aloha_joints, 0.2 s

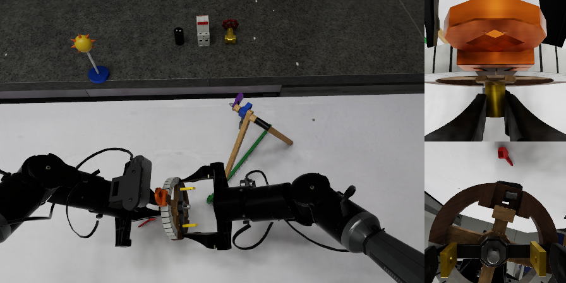R joints 30 92 -47 81 48 50, 247 15 163, 11 86 -50, -96 -4 -27, 93. L joints -15 91 -54 -54 61 105, 250 70 155, -1 -71 -70, -100 2 -1, 16. Camera 91 -23 710, 48 -2 -88, -5 -100 0
[-0.259, 1.582, -0.950, -0.946, 1.061, 1.825, 0.16, 0.530, 1.598, -0.814, 1.409, 0.841, 0.876, 0.93]

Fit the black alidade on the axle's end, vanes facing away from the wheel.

[-0.266, 1.582, -0.951, -0.946, 1.062, 1.825, 0.00, 0.520, 1.592, -0.814, 1.401, 0.850, 0.878, 0.94]
